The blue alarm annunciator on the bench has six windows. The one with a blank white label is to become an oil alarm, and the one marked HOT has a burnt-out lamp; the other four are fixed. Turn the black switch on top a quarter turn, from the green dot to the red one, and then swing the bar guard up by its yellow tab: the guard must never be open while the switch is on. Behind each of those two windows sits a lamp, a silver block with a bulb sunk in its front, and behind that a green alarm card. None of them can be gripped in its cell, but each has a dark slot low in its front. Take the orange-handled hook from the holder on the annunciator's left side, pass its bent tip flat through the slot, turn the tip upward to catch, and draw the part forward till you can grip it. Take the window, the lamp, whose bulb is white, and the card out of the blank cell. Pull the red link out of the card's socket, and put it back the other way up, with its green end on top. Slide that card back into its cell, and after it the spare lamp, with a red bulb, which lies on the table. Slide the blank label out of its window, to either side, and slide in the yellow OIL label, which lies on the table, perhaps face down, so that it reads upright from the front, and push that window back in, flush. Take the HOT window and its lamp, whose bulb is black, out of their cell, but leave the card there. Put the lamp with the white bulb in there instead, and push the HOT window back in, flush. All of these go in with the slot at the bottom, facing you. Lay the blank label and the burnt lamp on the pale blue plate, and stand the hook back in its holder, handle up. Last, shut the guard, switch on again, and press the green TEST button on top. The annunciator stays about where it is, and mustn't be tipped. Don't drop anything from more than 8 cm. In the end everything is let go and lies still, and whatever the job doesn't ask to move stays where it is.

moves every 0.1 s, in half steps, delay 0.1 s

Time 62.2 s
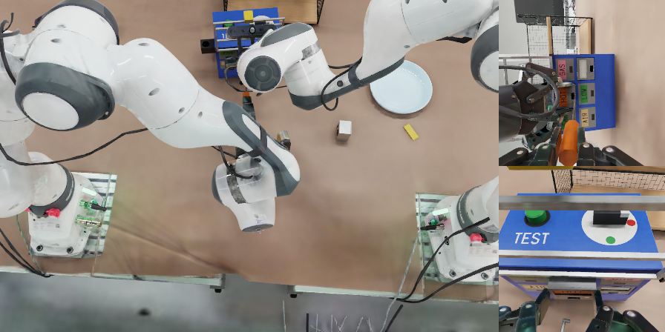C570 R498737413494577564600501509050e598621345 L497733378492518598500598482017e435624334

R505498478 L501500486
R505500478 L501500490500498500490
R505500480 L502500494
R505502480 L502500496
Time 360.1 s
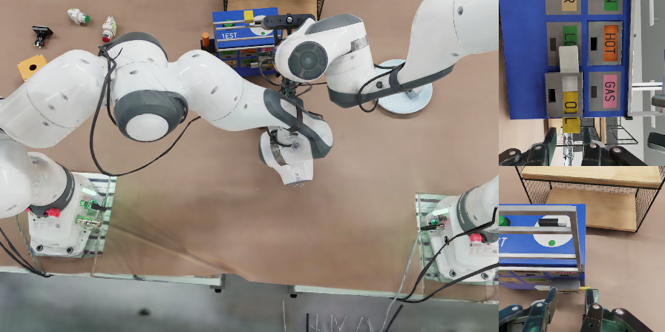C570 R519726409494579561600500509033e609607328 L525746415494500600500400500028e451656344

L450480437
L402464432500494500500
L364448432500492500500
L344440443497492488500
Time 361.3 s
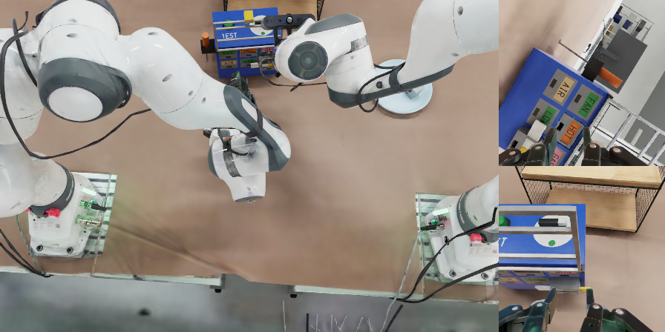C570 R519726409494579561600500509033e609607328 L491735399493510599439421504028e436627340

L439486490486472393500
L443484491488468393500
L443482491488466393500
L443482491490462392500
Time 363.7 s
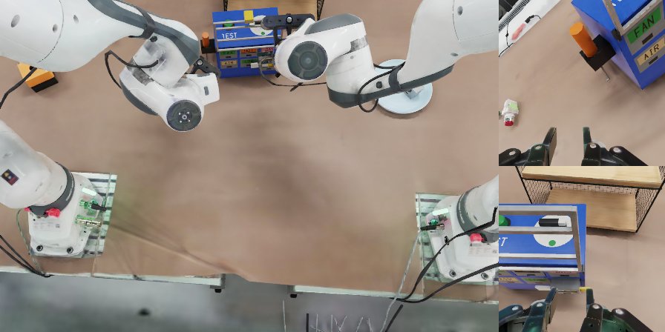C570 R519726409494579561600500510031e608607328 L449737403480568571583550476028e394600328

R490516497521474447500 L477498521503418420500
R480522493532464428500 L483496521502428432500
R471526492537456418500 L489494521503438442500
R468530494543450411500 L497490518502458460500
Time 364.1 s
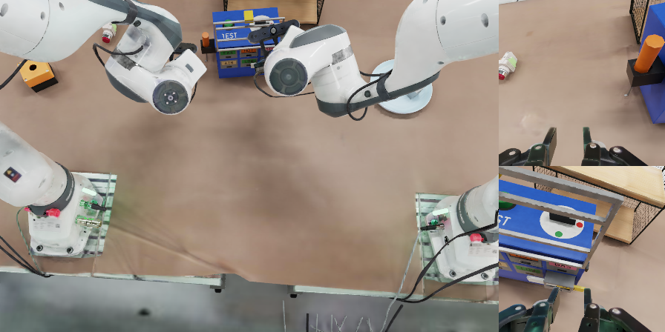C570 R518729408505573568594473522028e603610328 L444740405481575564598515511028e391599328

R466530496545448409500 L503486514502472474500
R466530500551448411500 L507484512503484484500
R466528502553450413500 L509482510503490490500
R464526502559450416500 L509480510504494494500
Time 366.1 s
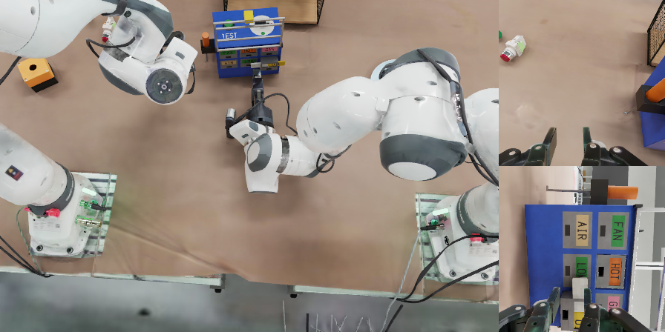C570 R504747409494500600500400500028e567644323 L444738407483576562596499527028e389599327

R504494498 L500506502
R504496498 L500504502
R504498498
R506500498
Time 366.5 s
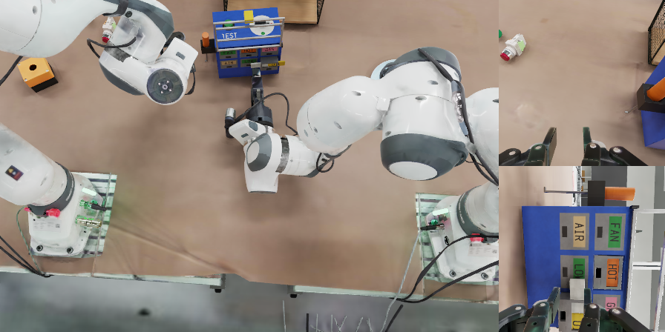C570 R503746409494500600501400500028e567643323 L444738407483577562596499527028e390599328

R506500498
R506500498
hold
hold
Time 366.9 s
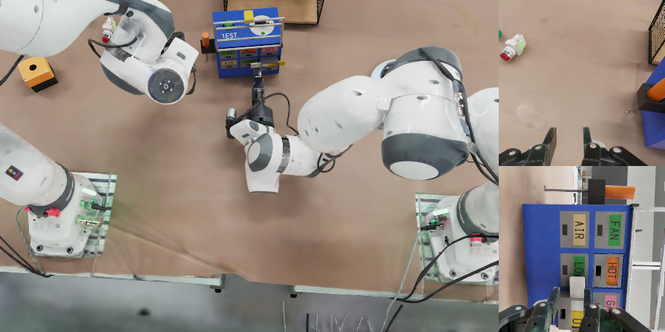C570 R504746409494500600500400500028e568643323 L444739407483577562596500527028e390599328

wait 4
R496502504
R496500506
R495498512
R493496516500502500500
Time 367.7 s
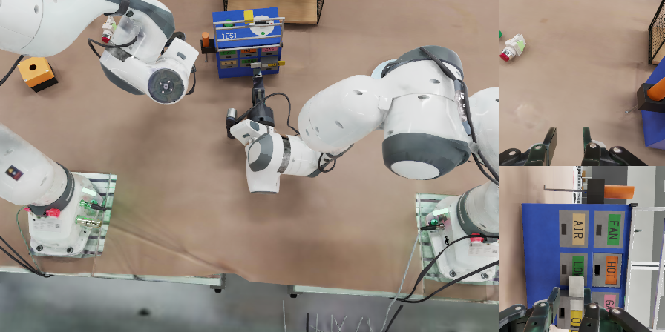C570 R504746409494500600500400500028e568643323 L444739407483577562596500527028e390599328

R493496520
R491496521
R489500521
R487502519
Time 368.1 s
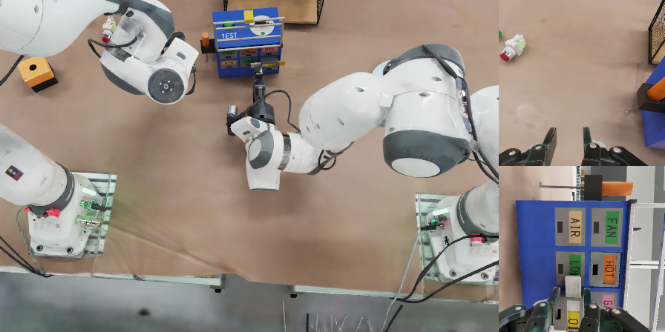C570 R505745411495499600501400499028e568642324 L444739407483577562596500527028e390599328

R485504521
R485504523
R483506523
R485506523
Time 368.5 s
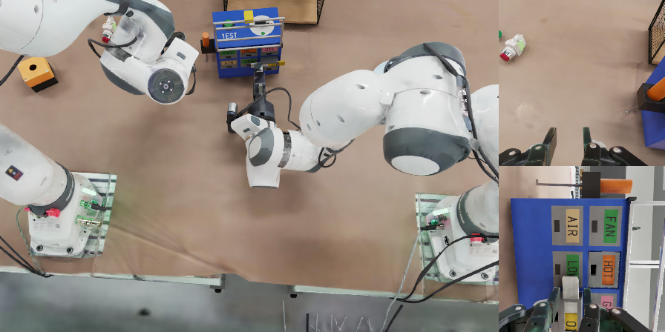C570 R505744412495499600501400499028e569642325 L444739407483577562596500527028e390599328

R485508519
R485508515
R485508511
R483508511
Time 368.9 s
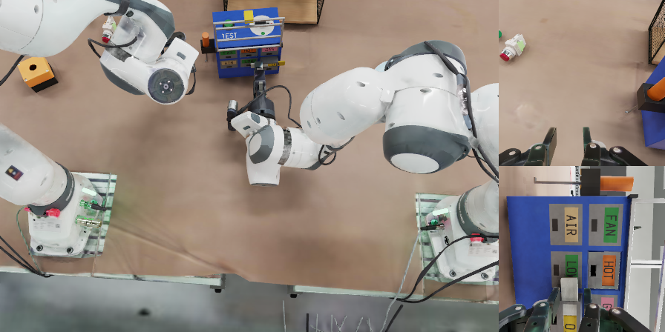C570 R505744414495499600501400499028e569642326 L444739407483577562596500527028e390599328

R483508511
R484508509
R490508507
R494510502
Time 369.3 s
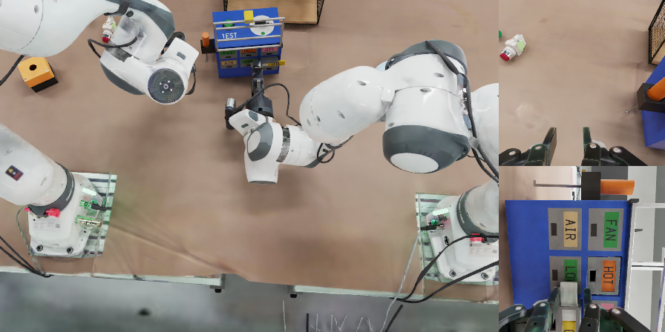C570 R503744415495500600500400500028e569642326 L444739407483577562596500527028e390599328

R498510500
R500508498
hold
hold
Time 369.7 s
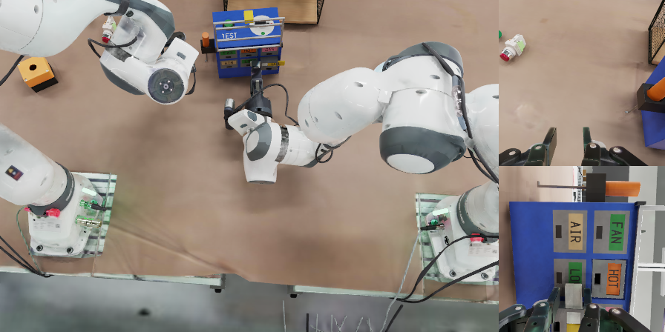C570 R503746416495500600500400500028e568644326 L444738407483577562596500527028e390599328

R502494498
R502494498
R504494500
R506496500
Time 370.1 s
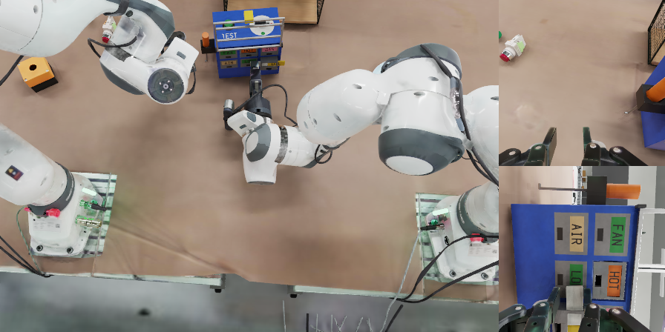C570 R502746415494500600500400500028e568644326 L444738407483577562596500527028e390599328

R506496500
R506496498500502500471
R506496498500502500471
R506496498500502500472
R506498498498502500481
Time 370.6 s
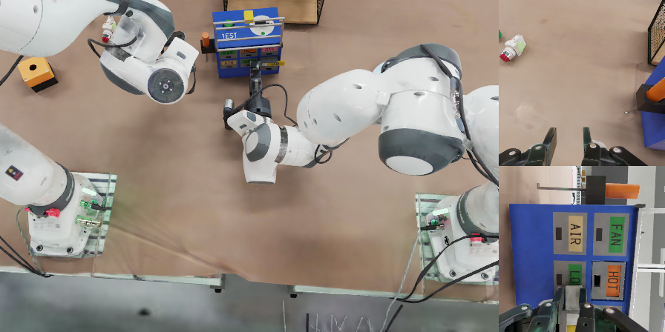C570 R502745415494500600500400500019e568644326 L444738407483577562596500527028e390599328

R504498498498502500481
R504498498498502500481
R504498498
R504498498
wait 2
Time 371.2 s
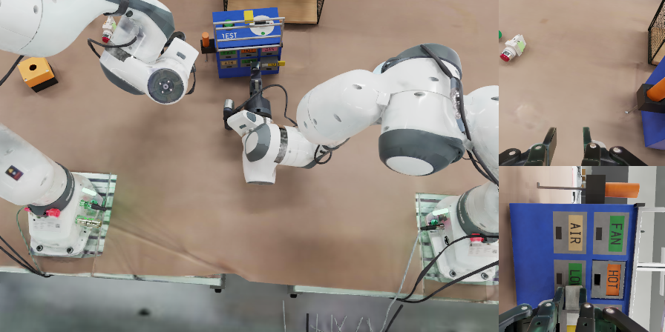C570 R502745415495500600500400500019e568644326 L444738407483577562596500527028e390599328

hold
hold
hold
hold
hold
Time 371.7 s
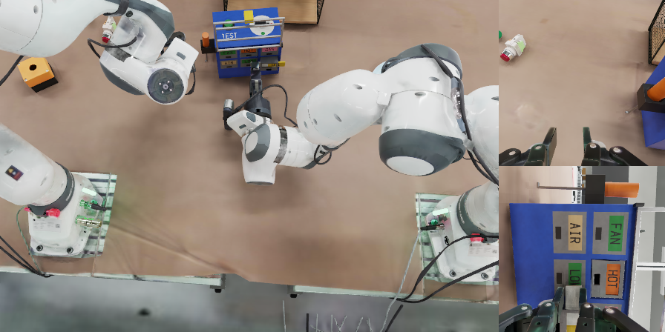C570 R502745415495500600500400500018e568644326 L444738407483577562596500527028e390599328

hold
hold
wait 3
R498500500
R496500500
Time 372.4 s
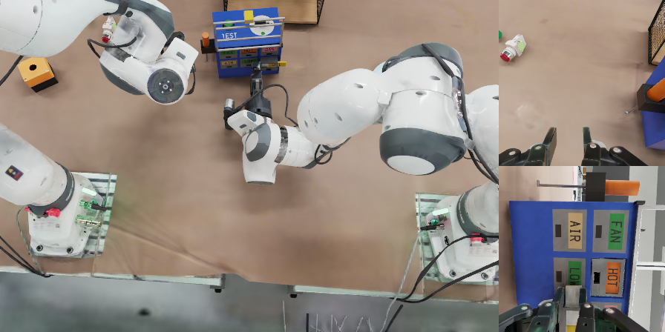C570 R503745415496500600500400500018e568644326 L444738407483577562596500527028e390599328

R490500501
R486500501
R480500501
R474500500
R468500500
R462500500
R454500501
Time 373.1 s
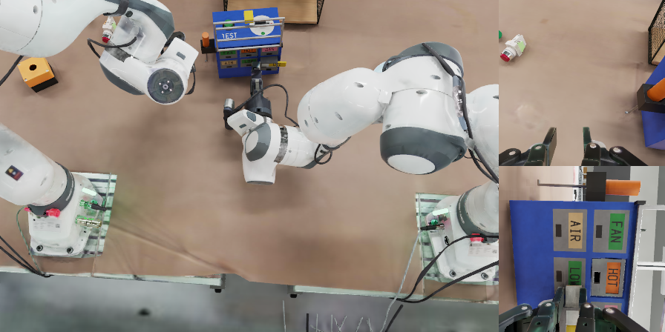C570 R503745415496501600499400501018e568644326 L444738407483577562596500527028e390599328

R446500499
R444500499
R444500499
R448500499506496502490
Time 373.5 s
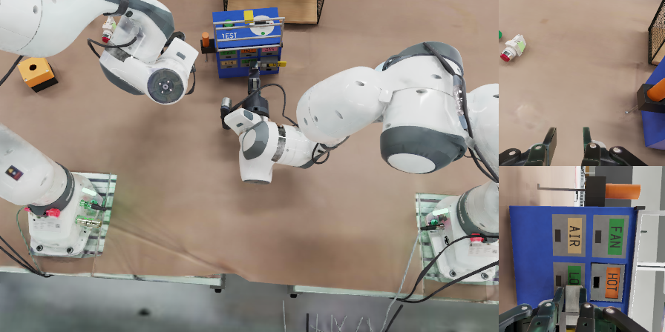C570 R501745415497503600499400503019e568644326 L444738407483577562596500527028e390599328

R450502499506496502490
R454502499506496502490
R456502499506496502490
R460502498506496500490
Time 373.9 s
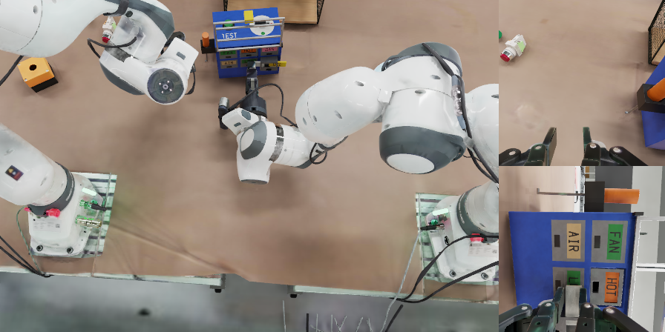C570 R500745415497503600500400503019e568644326 L444738407483577562596500527028e390599328

R460502498506496500490
R464502498506498502490
R472502500506498502490
R484502501
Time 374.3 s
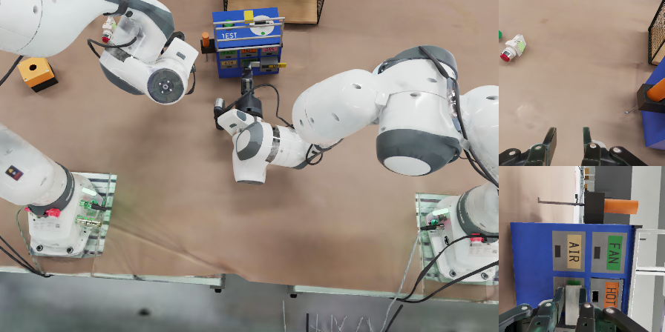C570 R496745414496502600499400502019e567646326 L444738407483577562596500527028e390599328

R498504504
R506502506
R508498506
R506496504
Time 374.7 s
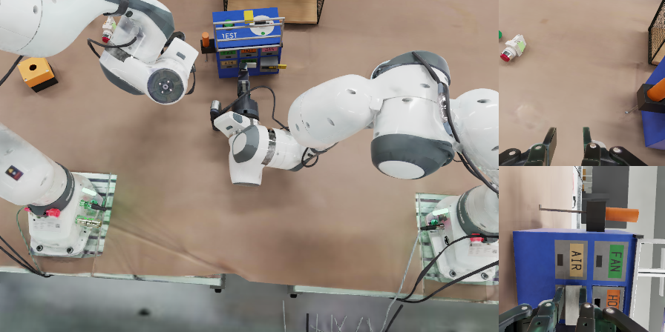C570 R494746415496500600499400500019e566649326 L444738407483577562596500527028e390599328

R504496500
R502496498
R502496498
R502496498
R501498490
R503498484
R506496464
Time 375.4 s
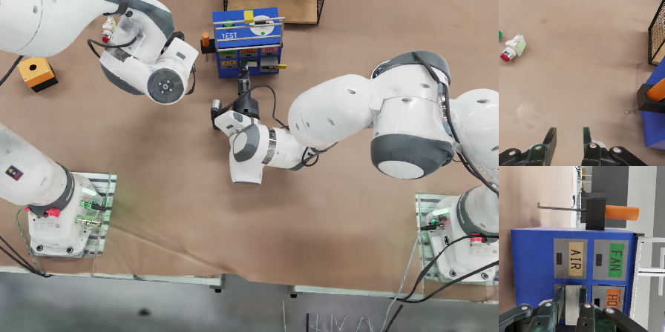C570 R494746415496500600499400499019e566649325 L444738407483577562596500527028e390599328

R511496447
R540490438
R568482434
R619470449
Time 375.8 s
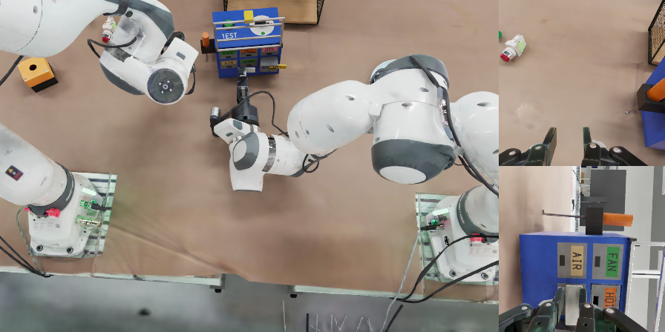C570 R494746409494498600499400498019e566647323 L444738407483577562596500527028e390599328

R658460465494504502490
R689456481488512509490
R704452490485518513490
R700456496474534528490
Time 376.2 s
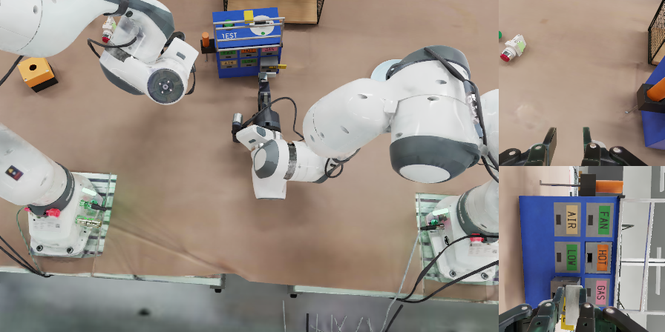C570 R511743405495498600501400498019e570638321 L444738407483577562596500527028e390599328

R690464497466546542490
R668474496459558556490
R652480495456566567490
R638486494460572574490
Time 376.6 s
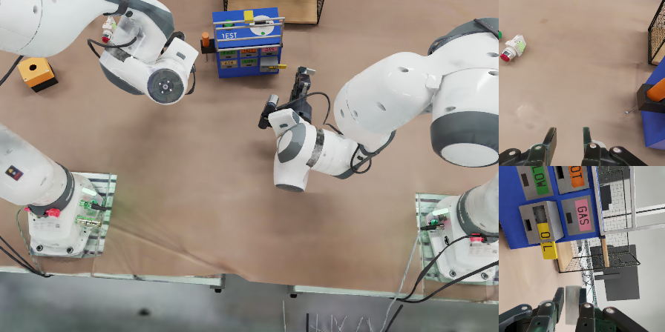C570 R538738406516512598522403508019e581624323 L444738407483577562596500527028e390599328

R630490492464576578490
R624496491473580580490
R620500489477580579490
R615504487483582579490
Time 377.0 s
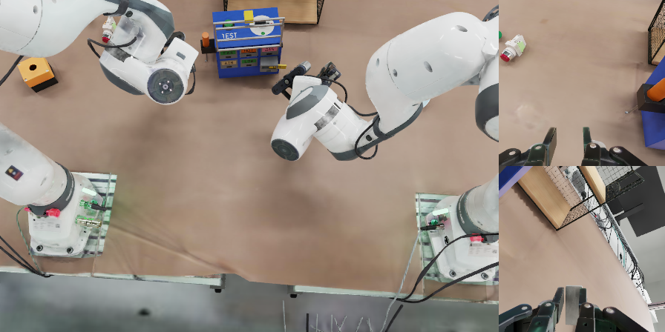C570 R556737407543538582560420506019e594614326 L444738407483577562596500527028e390599328

R611506487486584577490
R609506488492586577490
R603508488496586576490
R599510486500588574490
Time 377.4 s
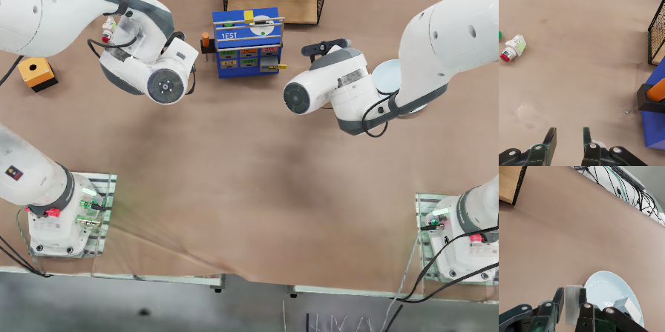C570 R573739408555560559582447478018e606608328 L444738407483577562596500527028e390599328

R597512484504590574490
R593516485508592572483
R587518485510592570494
R583526485510586564500
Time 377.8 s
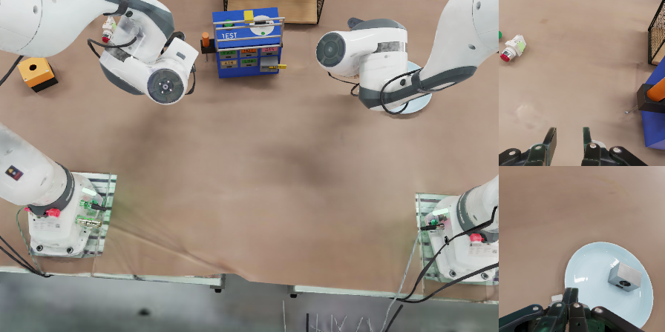C570 R588742409552577536576477439000e616604328 L444738407483577562596500527028e390599328

R500500500500500500500
R500500500500500500500
R476494497500494496500
R484498501
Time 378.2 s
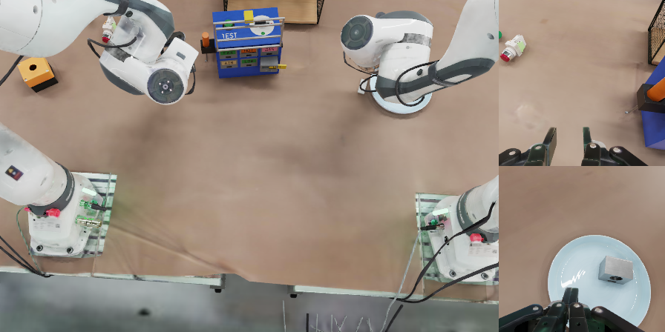C570 R595744409549582529568486428000e620603328 L444738407483577562596500527028e390599328

R494498506
R496498506
R496498506
R492500506496500504532 L514502497500502500487
R488502507490494507532 L528502496502502500487
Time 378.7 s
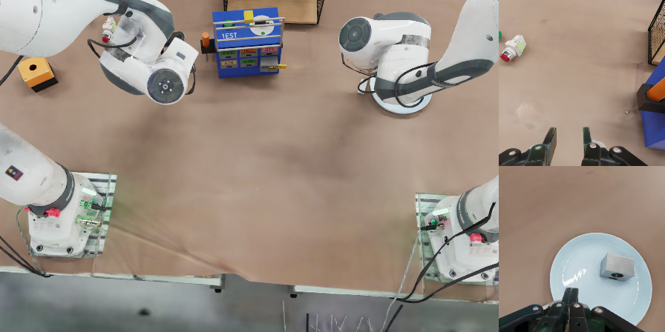C570 R594744409548582530568486428000e620603328 L444738407483577562596500527028e390599328

R480506505477478513531 L570506490504506502488
R470512504463464520519 L607510488508508502500
R466514504456450529507 L651516483510508501500
R464512506454442535500 L681530477510508503500
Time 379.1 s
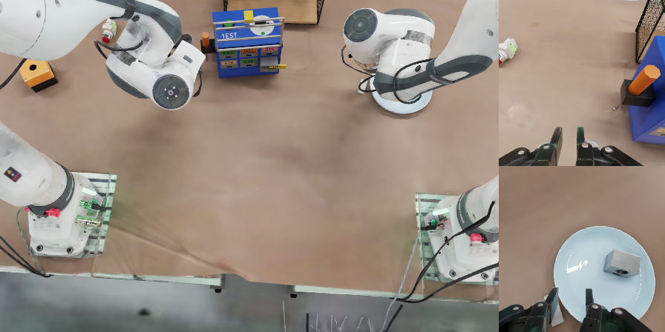C570 R592746408541588524575482437032e621603329 L451736405486574565597499522016e392599328

R464510504458440538500 L699546474508508504500
R466510500460438538500 L703558476506508504500
R466512494468440538500 L704568486506506504500
R461512492472442538500 L702570496506506506500
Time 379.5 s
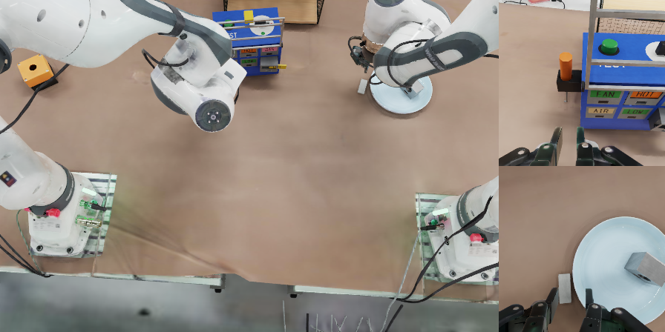C570 R587748409519598510593485465032e623603331 L478735401491568572599498514016e404604335

R466514494482454531500 L689574513506504504500
R470514498487464525500 L680578526504504504500
R478512503495476516500 L642574534
R482510505499484510500 L608570538500498504500
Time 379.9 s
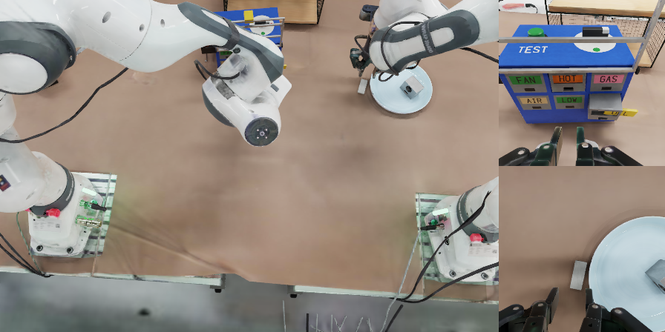C570 R583749408504600501599496488032e624603332 L504740401495564576600498509016e420614344

R486506509500492506500 L564558532498498506500
R486504509500494506500 L535544522498498506500
R489504511502496506500 L517534513498498508500
R489502511502496506500 L508526508498498508500
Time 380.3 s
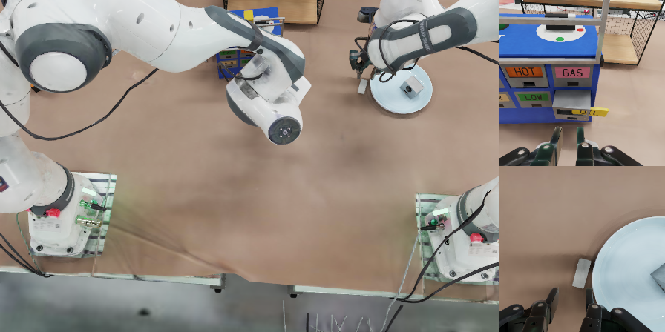C570 R582750407502600500600498492032e624604332 L514745404495564577600497509016e428622348

R493504510 L506524504498500506500
R496502506 L506526502496500506500
R498502504 L504526502496498506500
L504522502
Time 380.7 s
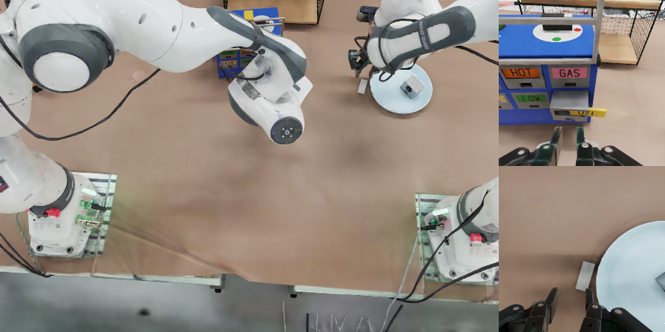C570 R581750408500600501600500493032e624604333 L514745405494564577600498509016e429623349

L504516500
L502508498
L500500496
L498494494
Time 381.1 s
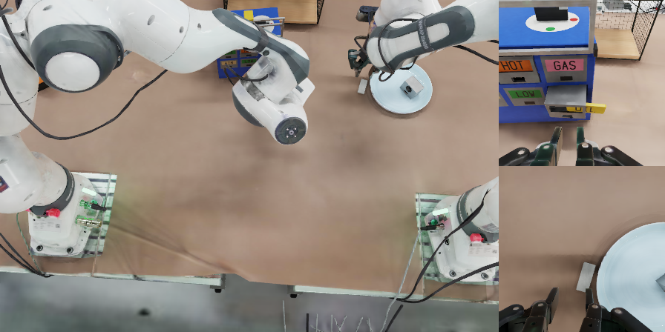C570 R581750409500600501600501493032e623604333 L515749406493564576600500509016e431626350

L496492494
L494494496
L492494498
L492494500
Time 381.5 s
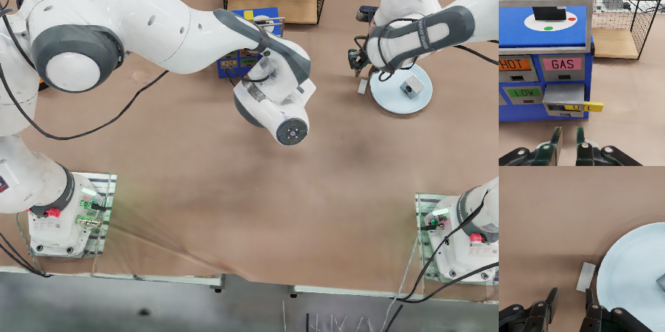C570 R581750409500600501600501493032e623604333 L516749405493564576600500510016e431626350

L492494500
L494494500
L494494502
L494494500
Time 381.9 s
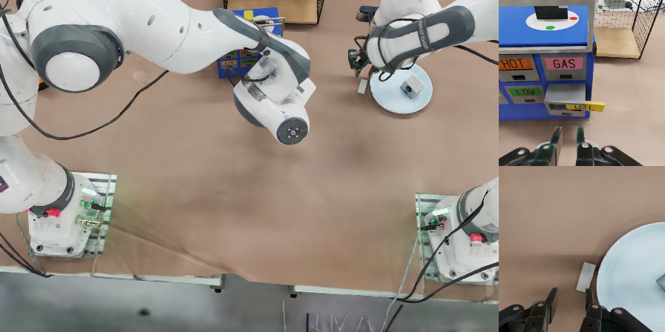C570 R581750409500600501600501493032e623604333 L515748405492565576599500510016e431626350

L494496500
L494498498
L494500496
L494502496
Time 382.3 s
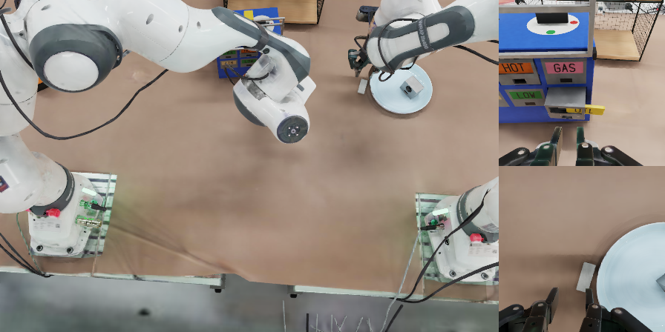C570 R581750409500600501600501493032e623604333 L515748406492564576599500510016e430626350

L496502496
hold
hold
hold
